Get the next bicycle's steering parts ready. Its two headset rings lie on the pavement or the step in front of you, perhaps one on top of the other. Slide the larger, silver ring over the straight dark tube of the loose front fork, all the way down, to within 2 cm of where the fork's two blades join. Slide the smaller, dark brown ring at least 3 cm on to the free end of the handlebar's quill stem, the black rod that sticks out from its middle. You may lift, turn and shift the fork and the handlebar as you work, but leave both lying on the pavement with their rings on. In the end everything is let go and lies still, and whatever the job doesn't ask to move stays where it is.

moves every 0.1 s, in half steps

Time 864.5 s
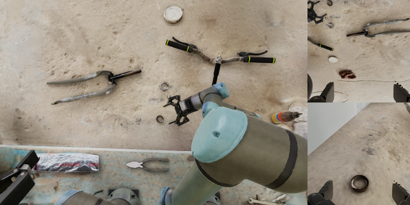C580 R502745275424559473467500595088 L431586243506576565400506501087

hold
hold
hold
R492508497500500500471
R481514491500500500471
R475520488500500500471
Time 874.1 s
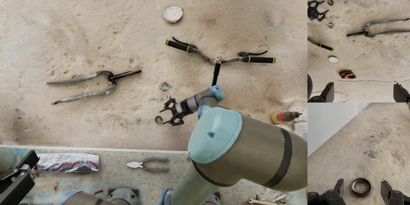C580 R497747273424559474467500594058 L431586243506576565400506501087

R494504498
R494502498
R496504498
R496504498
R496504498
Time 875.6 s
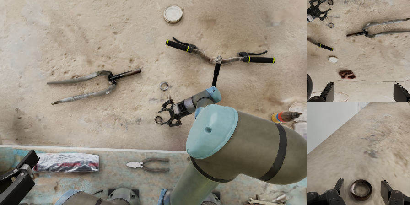C580 R495749272424559474467500594058 L431586243506576565400506501087

R496502498
R496504498
R494504498500500500492
R494504496500500500492
R496502496500500500492
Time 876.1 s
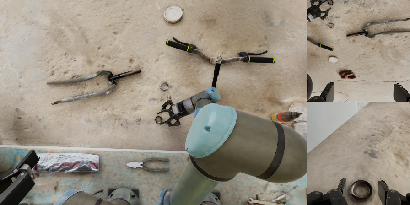C580 R494750271424559474467500594050 L431586243506576565400506501087

R496504498
R496504498
R494504498
R496502498
R494504498
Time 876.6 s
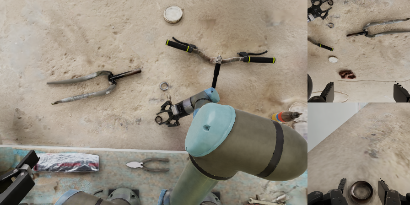C580 R493751271424559474467500594050 L431586243506576565400506501087

R496504498
R494504498
R496504498
R494504498
R496504498
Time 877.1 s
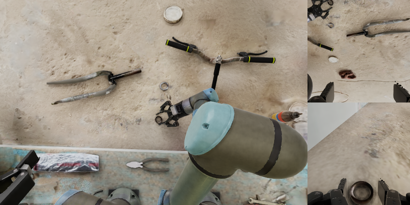C580 R492752271424559474467500594050 L431586243506576565400506501087

R496504498
R496504496
R494504496
R496504498
R496504498
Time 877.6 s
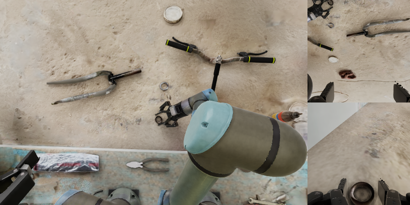C580 R491753270424559474467500594050 L431586243506576565400506501087

R498504500
R498504500
R498506500
R498506500
R496506500
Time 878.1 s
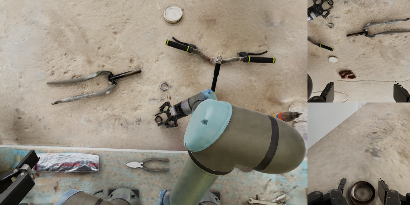C580 R491754270424559474467500594050 L431586243506576565400506501087

hold
R498502500
R500504500
R500506500
R500506500
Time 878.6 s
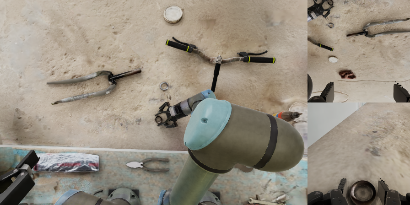C580 R491755270424559473467500594050 L431586243506576565400506501087

R500504502
hold
R500504502
R500504500
R500504500
R500500500
hold
R500498500
R502496500
R502494500
R502496500
